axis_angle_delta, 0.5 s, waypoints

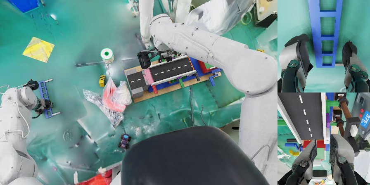R 512 -189 205, 1 -18 -98, 100 7 0, 19. L 463 466 16, 1 0 -100, 7 -100 0, 48. Camera 193 25 1044, 21 -5 -98, -25 -97 0

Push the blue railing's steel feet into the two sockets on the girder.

right position: 0.0 0.0 0.0; rotation: 0.77 -0.37 -0.52 0.1
left position: -0.2 0.1 -0.4; rotation: 0.61 0.78 0.10 0.5; gripper: 0.0
